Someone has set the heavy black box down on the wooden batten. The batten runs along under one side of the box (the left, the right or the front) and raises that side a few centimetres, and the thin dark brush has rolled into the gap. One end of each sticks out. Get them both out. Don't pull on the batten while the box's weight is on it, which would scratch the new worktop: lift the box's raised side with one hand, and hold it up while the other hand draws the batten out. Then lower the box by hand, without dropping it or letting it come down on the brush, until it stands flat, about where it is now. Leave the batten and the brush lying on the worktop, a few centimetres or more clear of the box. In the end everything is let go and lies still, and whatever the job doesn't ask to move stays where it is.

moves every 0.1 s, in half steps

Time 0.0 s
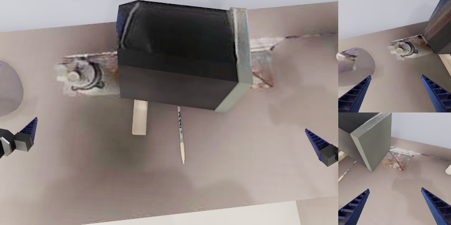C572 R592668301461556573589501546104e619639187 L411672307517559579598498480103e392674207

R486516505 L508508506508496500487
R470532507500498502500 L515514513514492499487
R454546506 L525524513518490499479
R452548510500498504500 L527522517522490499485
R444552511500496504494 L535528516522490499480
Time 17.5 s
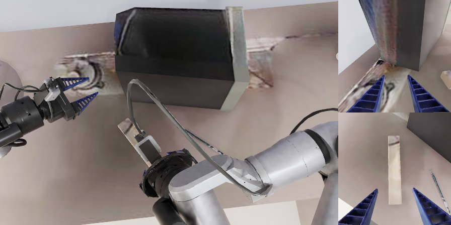C572 R495693281467585541579500562070e576623274 L450698337579527556554515417048e392640242

hold
hold
hold
hold
hold
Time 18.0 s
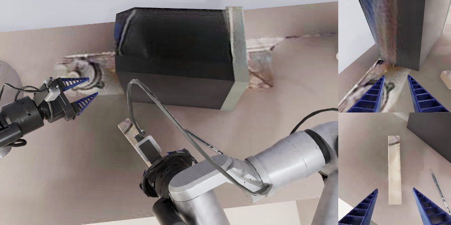C572 R495693281467585541579500562070e576623274 L450698336578527556554515417048e392640242

hold
hold
hold
hold
hold
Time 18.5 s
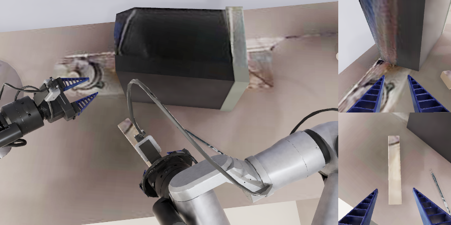C572 R495693281467585541579500562070e576623274 L450698336578527556554515417048e392640242

done
